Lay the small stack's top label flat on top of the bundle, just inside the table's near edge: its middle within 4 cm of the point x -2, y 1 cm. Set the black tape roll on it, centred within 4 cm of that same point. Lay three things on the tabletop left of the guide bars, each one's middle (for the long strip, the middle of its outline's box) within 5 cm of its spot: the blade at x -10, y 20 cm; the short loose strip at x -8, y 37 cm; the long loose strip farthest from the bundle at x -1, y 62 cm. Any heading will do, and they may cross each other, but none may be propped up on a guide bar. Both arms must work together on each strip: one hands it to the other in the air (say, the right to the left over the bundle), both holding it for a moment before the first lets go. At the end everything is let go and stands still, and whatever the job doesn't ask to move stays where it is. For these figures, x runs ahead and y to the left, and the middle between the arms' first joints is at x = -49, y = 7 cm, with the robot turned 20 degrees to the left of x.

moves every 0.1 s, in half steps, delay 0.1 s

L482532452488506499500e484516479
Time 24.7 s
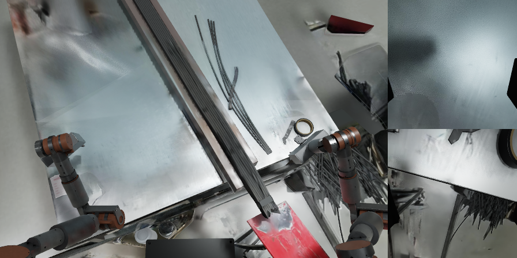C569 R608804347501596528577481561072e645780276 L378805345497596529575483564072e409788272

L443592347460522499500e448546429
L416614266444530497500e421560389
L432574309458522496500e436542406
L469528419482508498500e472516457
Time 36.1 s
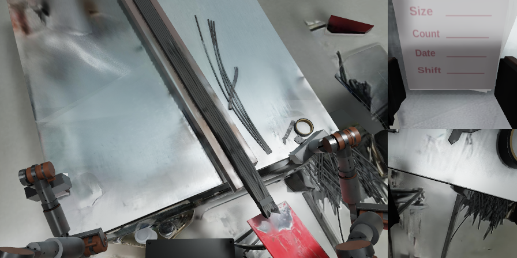C569 R608804346501596528577481561072e645780276 L360830306500600501591499541056e395798250

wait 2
L503498492e522498502
L512496473e572490506
L522496454e606482505
L524500456e586482501
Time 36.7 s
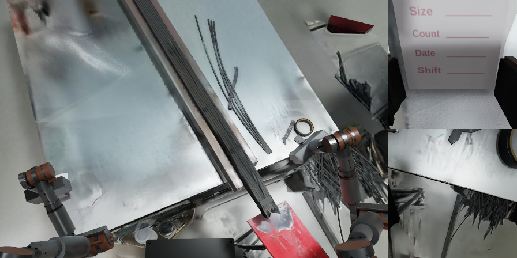C569 R608804346501596528577481561072e645780276 L362830300500600500592500540056e403797250

L516502477e540490499
L504500496
hold
hold
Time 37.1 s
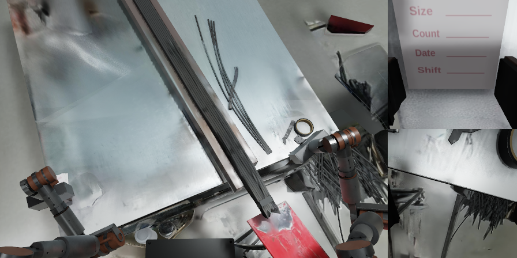C569 R608804346501596528577481561072e645780276 L364830297500600500591500541056e412795250

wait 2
L500502500498500500509
L500504500498500500509
L500504500
L500504498
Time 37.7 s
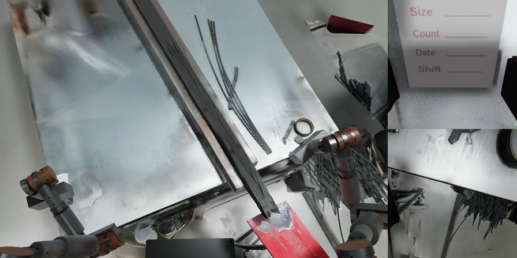C569 R608804346501596528577481561072e645780276 L364830298500600500591500541064e411795251

L500506500
L500506500
L500504498
L500506500e489506487
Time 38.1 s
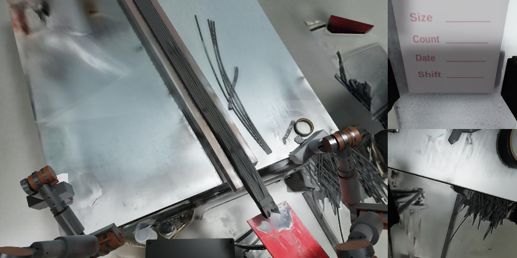C569 R608804346501596528577481561072e645780276 L364831298500600501591500541064e411795250

L500504500e487506487
hold
hold
hold
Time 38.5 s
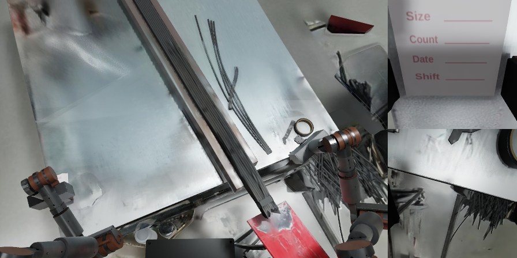C569 R608804346501596528577481561072e645780276 L364831298500600501591500541064e410796249

hold
L500500500500500500488
L500500500500500500488
hold
hold
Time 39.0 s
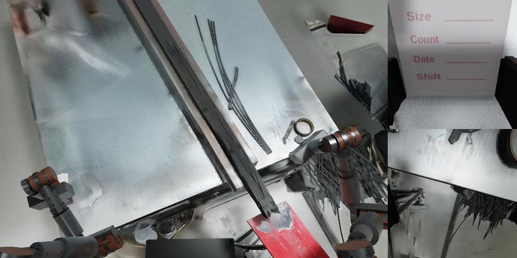C569 R608804346501596528577481561072e645780276 L364831298500600501591500541056e409796251

hold
hold
L500500500500500500507
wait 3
L492464517
L483428537
L485450531
L495486512
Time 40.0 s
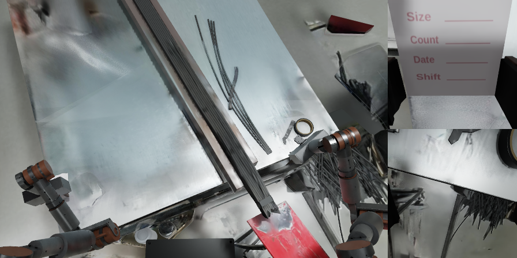C569 R608804346501596528577481561072e645780276 L362823302501600500591500541056e406795256

hold
hold
L503500508502504500500e502500500
L514500529506512499500e503498506
L531498561508524499500e505494516
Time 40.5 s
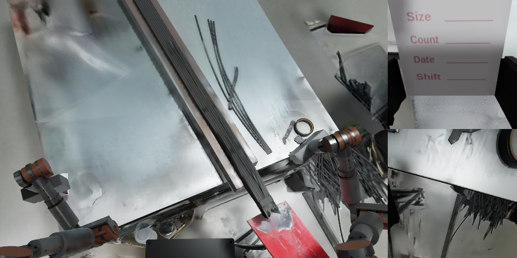C569 R608804346501596528577481561072e645780276 L362822304500600502592499539056e406794259

L550494591512536497500e506492525
L572490615518548496500e509488531
L597482633522556498500e515484537
L624472645524564498500e516480544
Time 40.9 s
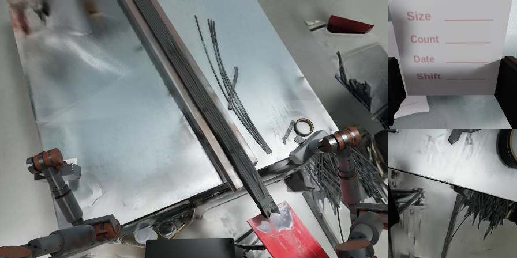C569 R608804346501596528577481561072e645780276 L377820329505599514600495503056e408792265

L652460650528572496500e518476550
L676450642530576499500e520472552
L706438630532580499500e523468556
L722432607532582501500e525462556
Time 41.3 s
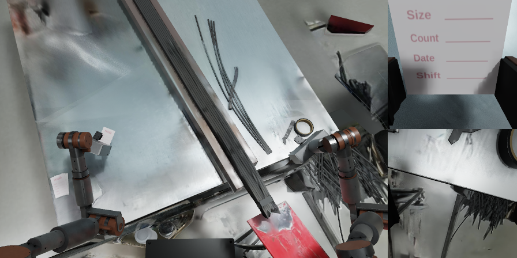C569 R608804346501596528577481561072e645780276 L409812356517595528589498454056e411787274

L740426583534586503500e527458557
L748424554536586505500e529454555
L747428521536584507500e532450553
L740438493533582509500e532448551
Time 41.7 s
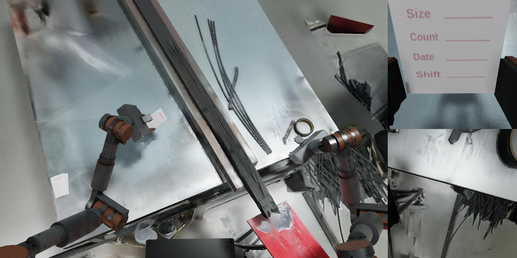C569 R608804346501596528577481561072e645780276 L461796372536587535543518412056e417778286

L720452467531576511500e532446547
L703464447531574513500e532444543
L680480435529570515500e533442539
L654494431529564517500e533444533
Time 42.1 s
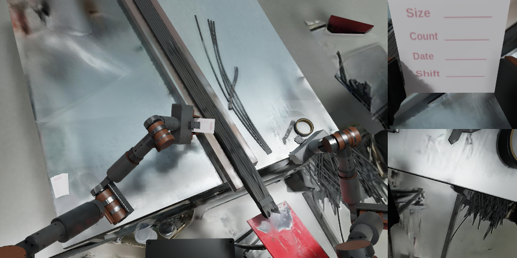C569 R608804346501596528577481561072e645780276 L513787362549582529481543412056e425765296

L626508431527558516500e532446527
L602518437525550516500e528448523
L579524447523544516500e526450520
L558528457521538516500e525456514
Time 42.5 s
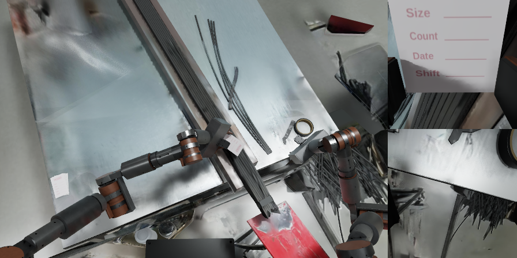C569 R608804346501596528577481561072e645780276 L536790348551583525444553436056e431754302

L545528468519532516500e523460512
L532526477515526513500e519466508
L519518486511518509500e514474505
L513514491509512507500e510482505
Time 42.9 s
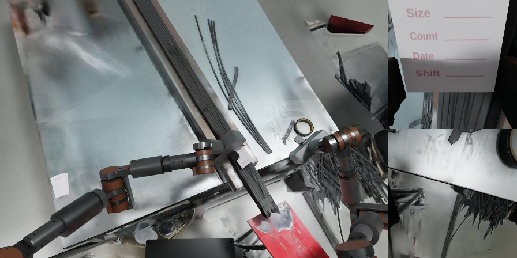C569 R608804346501596528577481561072e645780276 L543795343548584525429554454056e434748304

L506508497506508505500e506488503
L502504498e502496500
hold
hold
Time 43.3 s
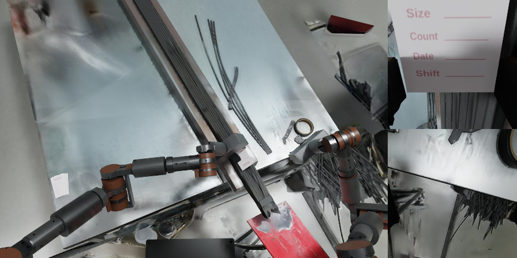C569 R608804346501596528577481561072e645780276 L544797342547585525426553459056e436746304

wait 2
L500502500
L500504500
L500504500e510526481
L500506500e510530475
L502506496
L502504498
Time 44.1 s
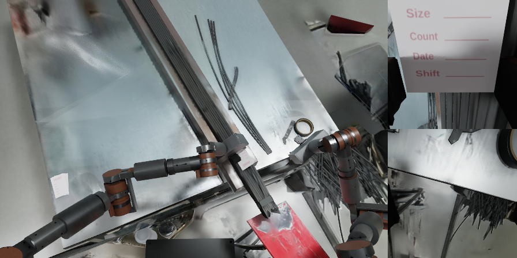C569 R608804346501596528577481561072e645780276 L545798342547584525426554459056e437749301

L500504500
L500504500
L500504500
L500504500
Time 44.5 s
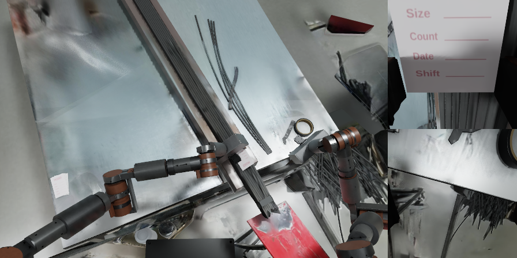C569 R608804346501596528577481561072e645780276 L545798342547585525426553459056e437749301

L500500500
L500500500
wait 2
L500500500500500500514
L500500500500500500510
hold
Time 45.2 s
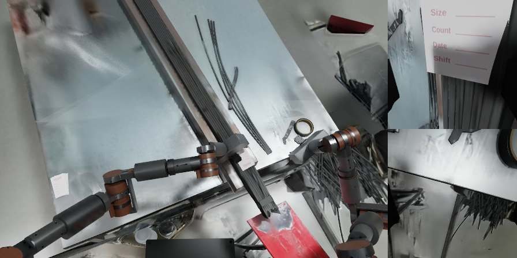C569 R608804346501596528577481561072e645780276 L545797342548584526426554460066e437749301

L500500500
hold
hold
L477462486
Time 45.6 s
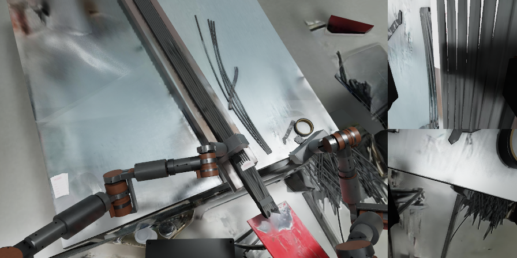C569 R608804346501596528577481561072e645780276 L545798342548584526426554460066e437749301

L454424474
L473452488
L496488502e498508496
Le505508492
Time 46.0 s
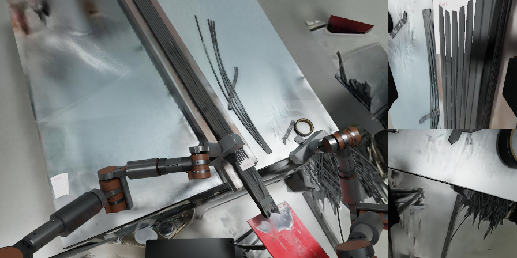C569 R608804346501596528577481561072e645780276 L539789339547584526426554460066e432750304

hold
hold
L461514529499496510500e485494513
L359540598493488532500e448476542
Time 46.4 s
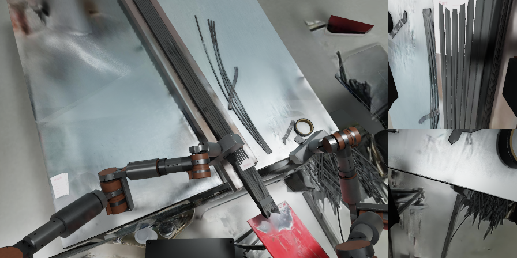C569 R608804346501596528577481561072e645780276 L536791340544586525425551458066e429749305

L243544659482480551500e406450570
L324518607487486533500e434462548
L301488595481482529500e422448547
L212464602467478535500e384422560
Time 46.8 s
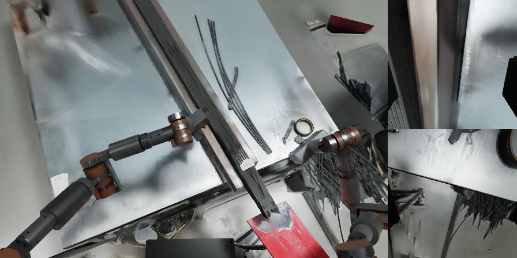C569 R608804346501596528577481561072e645780276 L492797364514598515419520445066e415740315

L311462572480482520500e421446537
L362454538483488511500e442452523
L374456521479492506500e442458519
L432470518492492501500e467476509
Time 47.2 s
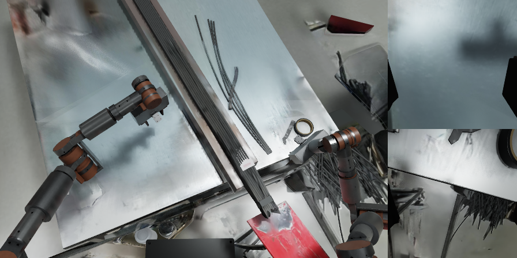C569 R608804346501596528577481561072e645780276 L456789376501600501423502436066e402731321

L490494503
hold
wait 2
R503500506e500498502
R512504525500504502500e497496510
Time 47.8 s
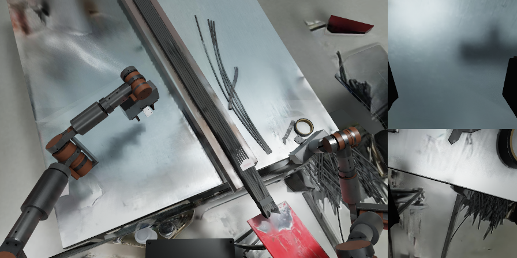C569 R609804347501596528577481561072e644780277 L451786378501600500425501434066e398728323

R522508550497510506500e494492520
R532512569497514510500e494486528
R541514580497516510500e491484531
R551520585497518510500e491480537
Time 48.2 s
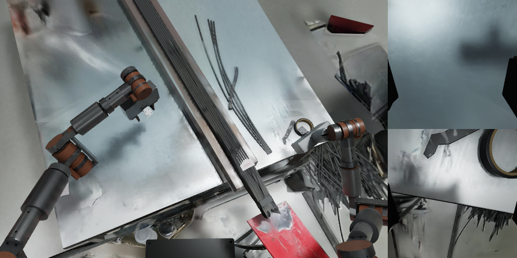C569 R614807358499597526582486555072e643778281 L451786378501600500424501434066e398728323

R555522583497520512500e491478539
R556526575495520510500e491476539
R552530567495516510500e491476537
R549528556495514510500e491478533
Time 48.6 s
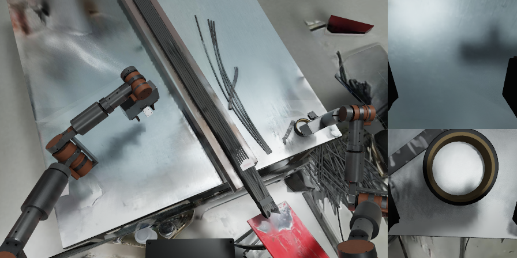C569 R626812375495597524590494543072e642773288 L451786377501600500424501434066e398728323

R541526542495514508500e492480527
R528520528497510506500e494486520
R517512515e497492510
R506504505e500496504
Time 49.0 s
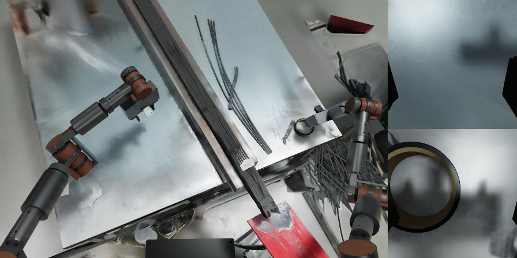C569 R634818383492597522593500536072e640770293 L451786377501600500424501434066e398728323

hold
hold
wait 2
R498522502e494506497
R494564501e485518489
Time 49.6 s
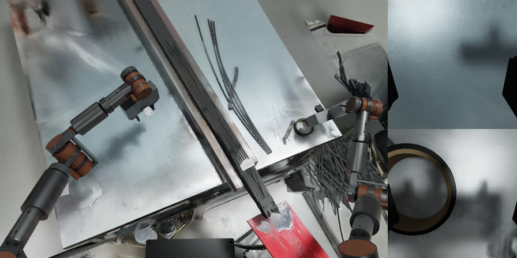C569 R635818384492597522593500536072e640770293 L451786377501600500424501434066e398728323

R492574497e483522486
R495542494e491512491
R498508498
hold
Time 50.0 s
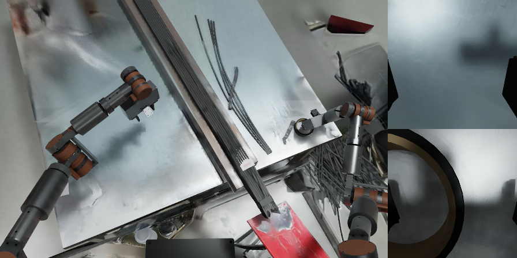C569 R634829384492597522593500536072e638772292 L451786377501600500424501434066e398728323

hold
hold
R500500498500502500460
R500500500500502500460
R500500500500500500460
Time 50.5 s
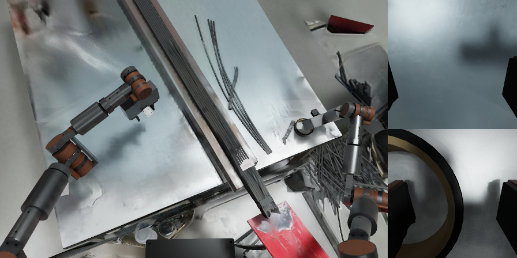C569 R634829384492597522594500535037e638772292 L451786377501600500424501434066e398728323

R498500500500500500472
R500500500500500500488
hold
hold
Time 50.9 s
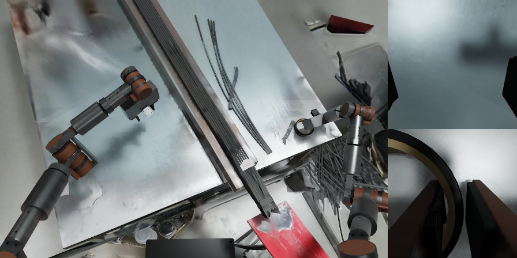C569 R634829384492597522594500535012e638772292 L451786377501600500424501434066e398728323

hold
R500500500500500500506
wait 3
R487464493
R473428486500498500500
R454428478500494500500
R438442471500494500500
R433444466502494500500
